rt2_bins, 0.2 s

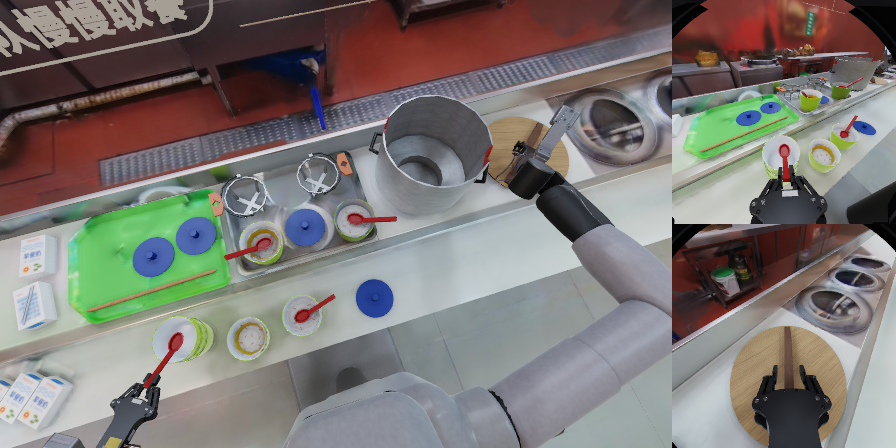R 495 -681 68, 49 -65 -59, -80 -60 0, 40. L 230 408 88, 77 -44 -47, -50 -87 1, 12. Camera 187 4 845, 32 -11 -94, -31 -95 0

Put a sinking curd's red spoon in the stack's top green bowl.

0 128 128 128 128 128 128 109 132 126 124 135 139 129 255
